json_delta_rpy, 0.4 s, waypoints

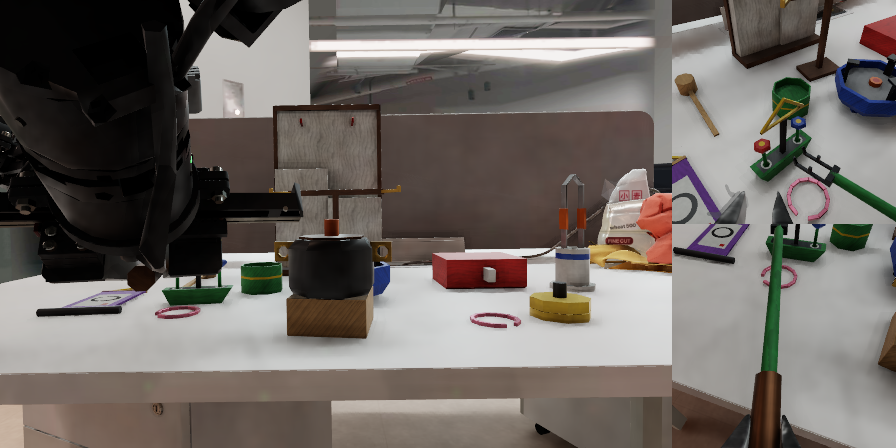R 240 116 84, 84 29 -46, 33 -94 -1, 14. L 415 263 146, 77 -53 -34, -57 -82 1, 14. Camera -32 -14 118, 100 3 -3, 3 -100 -2

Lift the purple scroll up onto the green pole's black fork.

{"right": {"position": {"x": 4.2, "y": 11.2, "z": 9.0}, "rotation": {"roll": 0.3, "pitch": -1.3, "yaw": -7.1}, "grip": 0.00}, "left": {"position": {"x": -0.2, "y": 0.2, "z": -0.1}, "rotation": {"roll": 0.1, "pitch": 0.3, "yaw": -0.3}}}
